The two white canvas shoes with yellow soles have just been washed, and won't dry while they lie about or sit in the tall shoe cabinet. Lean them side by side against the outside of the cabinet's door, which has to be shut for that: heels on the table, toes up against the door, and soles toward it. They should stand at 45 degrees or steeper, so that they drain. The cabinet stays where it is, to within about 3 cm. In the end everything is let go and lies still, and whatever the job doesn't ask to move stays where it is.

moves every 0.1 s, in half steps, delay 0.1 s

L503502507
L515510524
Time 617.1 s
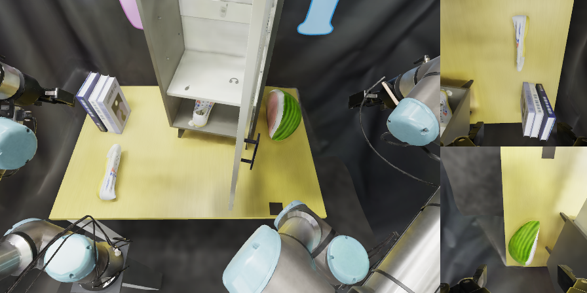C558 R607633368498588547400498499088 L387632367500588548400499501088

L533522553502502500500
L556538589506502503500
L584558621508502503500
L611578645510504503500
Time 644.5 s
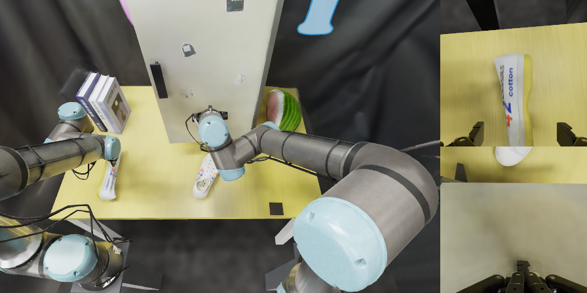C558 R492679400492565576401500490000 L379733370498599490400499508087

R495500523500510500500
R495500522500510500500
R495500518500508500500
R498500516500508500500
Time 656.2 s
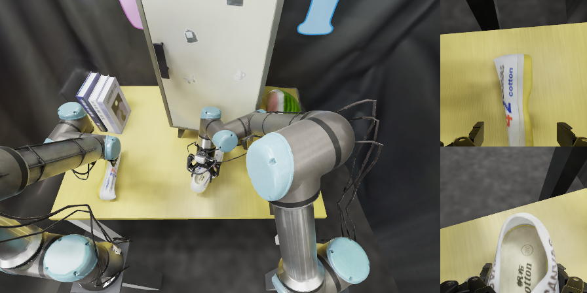C558 R484743358487589457405500530077 L379733370498599490400499508087

R500504500
R500508500
R500508500
R500508500
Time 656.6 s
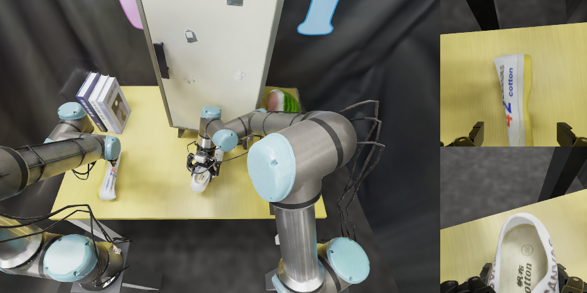C558 R484742359486589457405500530077 L379733370498599490400499508087

R500508498
R500506498
R500504498
hold
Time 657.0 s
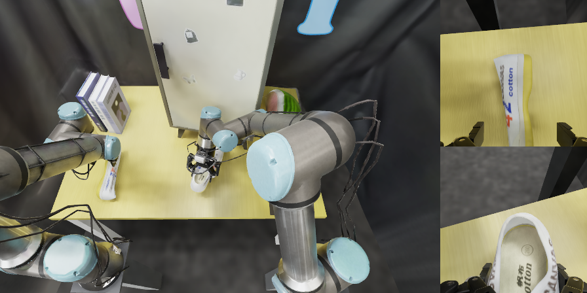C558 R484743359486589457405500530077 L379733370498599490400499508087

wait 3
R500498502506500499490
R501498504513500496490
R503498510527498494490
R504494515538498491490
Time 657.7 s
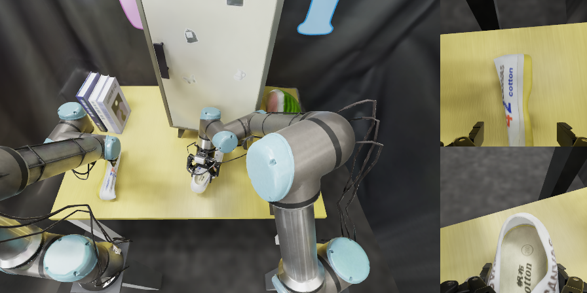C558 R484743358487590459405500530077 L379733370498599490400499508087

R503494519548496489490
R503492521554496487490
R503490523557496486490
R503490523559496486490
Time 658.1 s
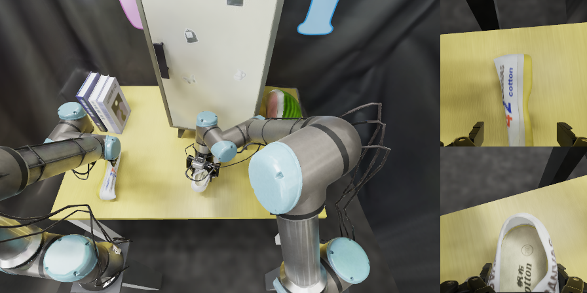C558 R484743360492597475404499528077 L379733370498599490400499508087

R506492529561496486490
R507492535561496486490
R508496542558496488490
R507498548554496487490
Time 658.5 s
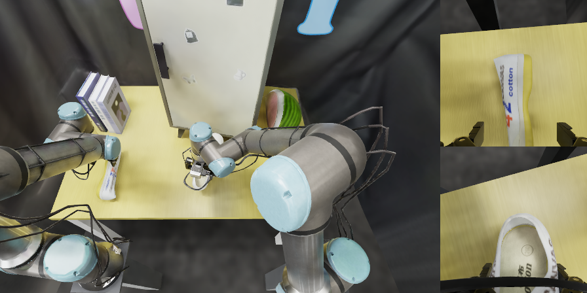C558 R485743363498600500403499526077 L379733370498599490400499508087

R508498544546496490490
R508502546540496491490
R510504546538496491490
R510506546536498491490
